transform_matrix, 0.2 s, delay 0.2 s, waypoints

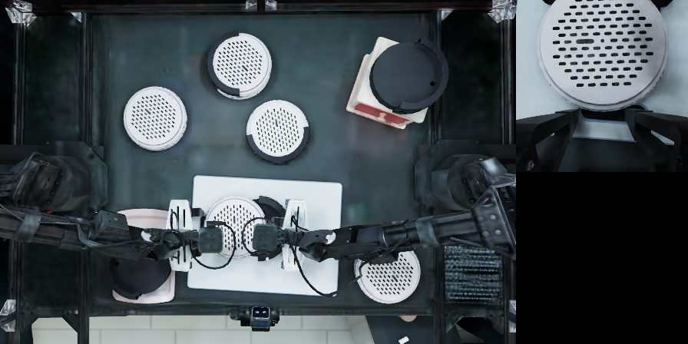R -104 -27 31, 4 51 -86, -100 8 0, 4. L -106 140 24, 1 -39 -92, -100 -1 -1, 51. Camera 2 -5 867, 3 1 -100, 0 -100 -1
right matrix: -0.067 -0.997 0.040 -0.104 -0.858 0.078 0.508 -0.027 -0.510 0.000 -0.860 0.031; gripper: 0.004
left matrix: 0.009 -1.000 0.012 -0.106 -0.920 -0.013 -0.391 0.140 0.392 -0.007 -0.920 0.024; gripper: 0.051

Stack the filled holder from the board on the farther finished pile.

right matrix: -0.065 -0.997 0.035 -0.104 -0.858 0.074 0.508 -0.067 -0.509 0.003 -0.861 0.061
left matrix: -0.008 -1.000 0.001 -0.108 -0.903 0.006 -0.431 0.142 0.431 -0.005 -0.903 0.024; gripper: 0.050
